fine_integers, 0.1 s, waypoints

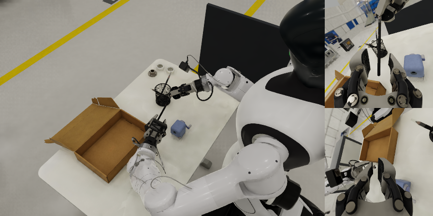R 457 -53 234, 75 57 -34, 16 -65 -74, 10. L 450 66 177, 24 -96 10, -88 -26 -40, 40. Camera 47 666 1126, 35 -54 -77, -84 -54 0
45727,-5302,23430,-20481,2708,-10378,1007,45009,6559,17719,11310,-13457,17496,4027

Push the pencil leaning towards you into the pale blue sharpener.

45825,-4658,22884,-20223,2897,-9847,0,45056,6618,17691,11322,-13460,17433,4030
